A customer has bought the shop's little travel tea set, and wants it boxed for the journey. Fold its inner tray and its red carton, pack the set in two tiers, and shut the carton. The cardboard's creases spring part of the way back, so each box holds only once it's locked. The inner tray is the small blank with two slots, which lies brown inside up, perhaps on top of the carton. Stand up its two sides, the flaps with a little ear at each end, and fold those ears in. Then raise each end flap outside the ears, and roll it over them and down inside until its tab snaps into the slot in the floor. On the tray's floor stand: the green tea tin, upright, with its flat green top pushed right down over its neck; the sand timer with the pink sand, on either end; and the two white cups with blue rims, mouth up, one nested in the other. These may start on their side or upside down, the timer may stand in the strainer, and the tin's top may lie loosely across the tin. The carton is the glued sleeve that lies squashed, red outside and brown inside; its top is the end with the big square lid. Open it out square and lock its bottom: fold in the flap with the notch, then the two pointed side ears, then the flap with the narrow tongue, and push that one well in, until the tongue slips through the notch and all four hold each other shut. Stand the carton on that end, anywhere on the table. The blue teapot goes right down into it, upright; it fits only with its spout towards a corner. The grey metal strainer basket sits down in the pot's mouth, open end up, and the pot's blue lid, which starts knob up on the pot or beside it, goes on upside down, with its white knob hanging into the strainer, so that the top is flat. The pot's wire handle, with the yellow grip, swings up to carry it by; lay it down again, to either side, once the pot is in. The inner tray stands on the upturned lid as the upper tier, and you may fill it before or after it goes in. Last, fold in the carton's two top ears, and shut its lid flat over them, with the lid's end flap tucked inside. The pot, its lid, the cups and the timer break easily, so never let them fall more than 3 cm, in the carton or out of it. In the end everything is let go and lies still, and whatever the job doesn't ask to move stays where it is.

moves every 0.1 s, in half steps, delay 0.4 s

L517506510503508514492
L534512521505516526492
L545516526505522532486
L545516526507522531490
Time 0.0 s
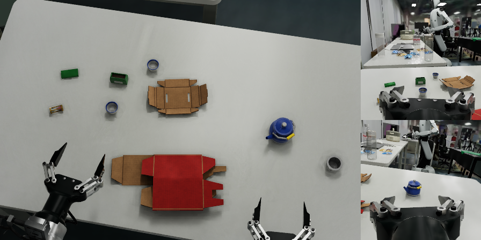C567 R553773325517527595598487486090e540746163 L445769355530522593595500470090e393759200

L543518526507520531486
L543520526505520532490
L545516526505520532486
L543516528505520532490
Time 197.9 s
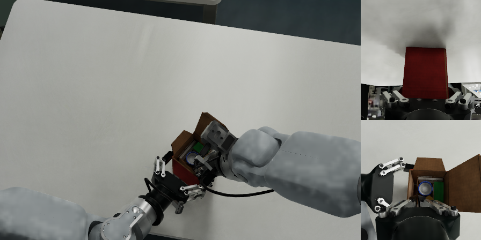C567 R506776342464591519558506581004e575638287 L508781351555542573420501560089e389702312

R534460521507506531507 L500446496
R548480521505510536509 L498466496502498500486
R547478530508510537506 L498484496502500500486
R549482529506510538508 L495496494500500500474
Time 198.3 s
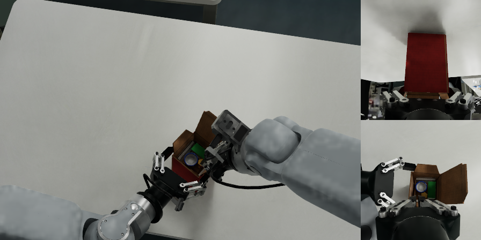C567 R509761341461590520558507581005e581632276 L507771351555542573420500560089e386698311

R549484529506510538506 L495496494500500500482
R532490521504508522500e545548471 L496498496500500500488
R530492519504508518506e538544474 L496506500500500500474
R524482520506504523505 L496512500500500500476
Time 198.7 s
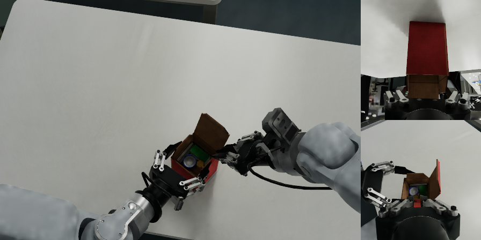C567 R517756344441577525559519579014e596639266 L507766350555541573420500560076e384695310

R532486523506506522500 L498514500500500500483
R522492516503504512500 L498512500500498502495
R517492512503504510505 L496512500498498502488
R517490512503504512505 L498512498498500502489e498510498
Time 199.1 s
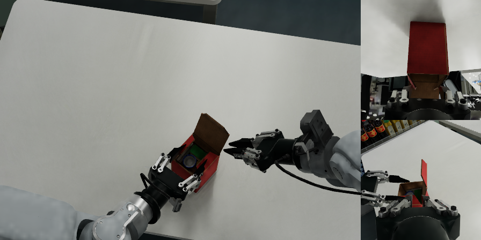C567 R522754347429564530558529577021e606649261 L507765349555540573420500560050e383695310

R517492514503504512500 L498512500500500500492
R515492515503504512500 L498512500
R515490513503504512500 L498510500
R517490512503504512500 L496510500
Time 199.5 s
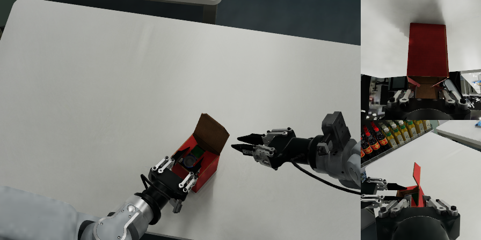C567 R526753349424556532556533576025e609654258 L507767349555541573420500560034e384696310

R513490513505502508500 L496510500
R509494511 L496510500
R503494508 L498508500
R503494506 L498508500
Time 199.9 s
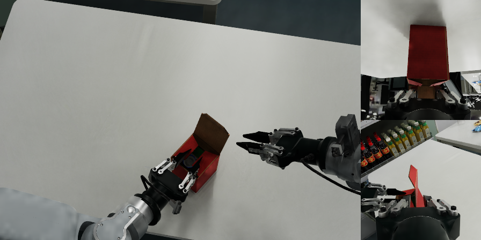C567 R529752350420549534555537575027e611658257 L507767349555540573420500560029e384698310

R501494506 L498506500
R501494506 L498504500
R502496504e506508495
Re506508495
